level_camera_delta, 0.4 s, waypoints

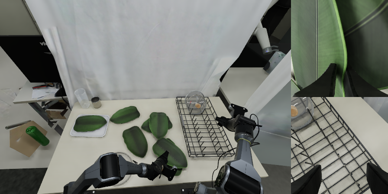R 483 640 410, 29 82 49, 86 1 -51, 61. L 143 884 300, 40 78 48, -49 63 -61, 11. Camera 913, 2 72 70, 100 -3 0

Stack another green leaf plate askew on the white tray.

R500500500500500500501 L497495500499500501489
